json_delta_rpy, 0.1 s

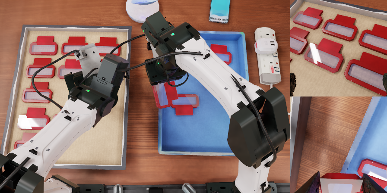R 334 -16 117, 3 17 -99, 27 -95 -15, 45. L 350 191 139, 65 38 -65, 38 -91 -16, 91. Camera 35 22 888, 30 0 -95, -1 -100 -1

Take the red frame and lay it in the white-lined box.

{"right": {"position": {"x": 8.5, "y": 1.4, "z": 1.7}, "rotation": {"roll": 1.0, "pitch": 0.9, "yaw": -3.8}, "grip": 0.35}, "left": {"position": {"x": -4.5, "y": -13.8, "z": 2.8}, "rotation": {"roll": 0.8, "pitch": 0.3, "yaw": -4.0}}}
